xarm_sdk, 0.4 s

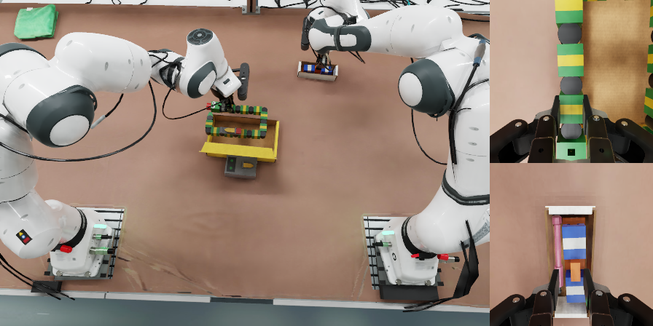R 660 -282 63, 0 0 -100, 99 -12 0, 30. L 444 54 88, -4 -19 -98, -100 8 2, 25. Camera -142 -15 1094, 35 1 -94, 2 -100 -1
right.set_servo_cartesian([659.8, -282.2, 62.5, 179.9, 0.0, 83.3])
right.set_gripper_position(289)
left.set_servo_cartesian([443.8, 54.4, 88.2, 178.7, -11.2, -94.1])
left.set_gripper_position(240)

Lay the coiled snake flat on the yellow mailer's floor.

right.set_servo_cartesian([659.8, -282.2, 62.5, 180.0, -0.1, 83.4])
right.set_gripper_position(288)
left.set_servo_cartesian([406.5, 40.0, 89.5, 179.3, -12.2, -94.7])
left.set_gripper_position(0)
